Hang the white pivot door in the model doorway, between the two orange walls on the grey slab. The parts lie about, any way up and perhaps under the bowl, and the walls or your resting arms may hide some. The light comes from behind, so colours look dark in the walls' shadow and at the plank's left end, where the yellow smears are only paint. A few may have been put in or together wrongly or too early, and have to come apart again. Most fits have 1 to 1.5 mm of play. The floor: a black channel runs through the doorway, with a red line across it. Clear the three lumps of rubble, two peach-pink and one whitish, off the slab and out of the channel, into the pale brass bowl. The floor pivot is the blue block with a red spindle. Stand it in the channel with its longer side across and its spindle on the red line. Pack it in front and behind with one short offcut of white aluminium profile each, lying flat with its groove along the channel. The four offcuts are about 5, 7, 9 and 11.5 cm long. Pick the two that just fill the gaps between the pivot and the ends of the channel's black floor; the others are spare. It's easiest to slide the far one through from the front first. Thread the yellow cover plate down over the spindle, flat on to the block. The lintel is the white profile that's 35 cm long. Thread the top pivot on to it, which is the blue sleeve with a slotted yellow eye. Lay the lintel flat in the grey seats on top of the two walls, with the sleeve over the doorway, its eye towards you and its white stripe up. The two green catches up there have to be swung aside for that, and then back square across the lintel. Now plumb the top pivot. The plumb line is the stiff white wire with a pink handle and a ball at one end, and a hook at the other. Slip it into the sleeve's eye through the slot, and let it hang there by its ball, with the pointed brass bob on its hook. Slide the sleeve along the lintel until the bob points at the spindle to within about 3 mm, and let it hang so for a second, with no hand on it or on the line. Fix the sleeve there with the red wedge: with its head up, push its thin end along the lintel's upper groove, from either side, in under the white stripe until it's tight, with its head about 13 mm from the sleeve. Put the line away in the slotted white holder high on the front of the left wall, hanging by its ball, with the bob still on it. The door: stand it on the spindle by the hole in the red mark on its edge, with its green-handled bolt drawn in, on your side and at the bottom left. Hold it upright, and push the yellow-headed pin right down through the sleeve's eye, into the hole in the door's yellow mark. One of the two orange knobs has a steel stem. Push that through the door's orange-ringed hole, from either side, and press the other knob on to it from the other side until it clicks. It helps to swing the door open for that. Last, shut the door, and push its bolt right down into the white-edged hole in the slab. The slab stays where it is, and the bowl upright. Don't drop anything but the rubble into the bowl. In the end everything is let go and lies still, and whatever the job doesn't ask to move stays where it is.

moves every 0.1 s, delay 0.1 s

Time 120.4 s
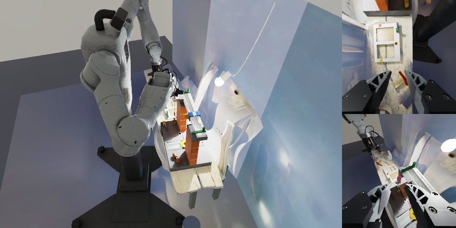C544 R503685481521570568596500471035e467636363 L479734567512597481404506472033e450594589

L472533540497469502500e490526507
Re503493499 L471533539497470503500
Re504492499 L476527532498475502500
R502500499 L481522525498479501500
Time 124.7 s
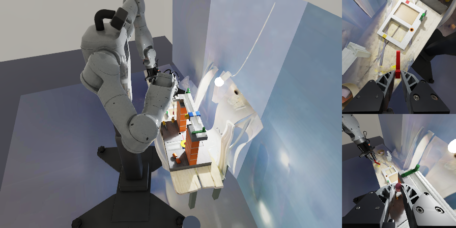C544 R504690489521570568596499471015e473640368 L472743575518596481431498428011e447602591

R481499493e494492492 L519459451497509502490
R491498485500502500490 L520458450497509501490
R499498478500505500490 L522457451496509500490
R508500470499506500490 L523458451496508500490e516465476
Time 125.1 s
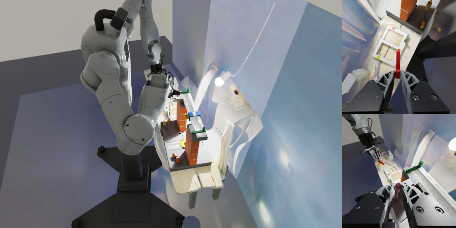C544 R500689485522570568595500469014e469636364 L480726556513596475423493437011e458586584

R511499466499507500490 L523458452497508501490e515466475
R516499462499508499490 L521459451497510501490
R517499462499507500490 L522460450497509500490
R518500462499507500490 L523461449498509500490
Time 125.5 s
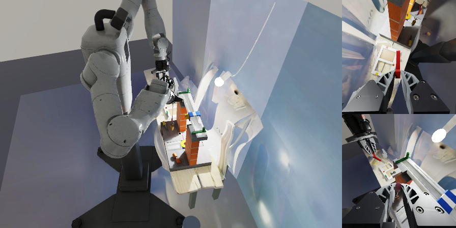C544 R504690471528571565592500460014e459630357 L488710537508595469417489446011e462574575

R519500462499507499490 L523462447498509500490
R517500465499507499490 L524465447498509500490e512485479
R516500469499507500490 L524468447498509500490e517487477
R513499477499505500490 L526473446499510500490
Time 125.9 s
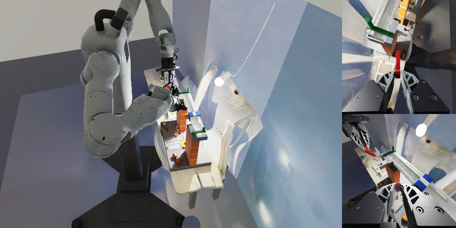C544 R511690457534571561587500451014e450623353 L497695516503594466412486455011e465567568

R511499482500504499490 L528477445500510501490
R505499491 L533484444501510501490
R501500496 L537489444501510501490
L540498448502511502490e541516460
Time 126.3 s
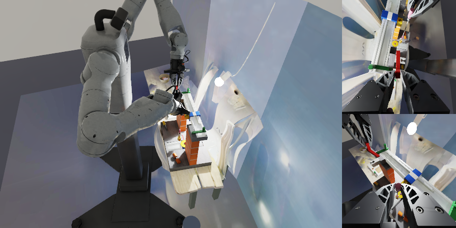C544 R514690451538571559585499447014e446620351 L509687494496594467407484467011e477566555

L543504451503511502490e541523458
L537507460503508502490
L531508469503506502490
L517506485502503501490
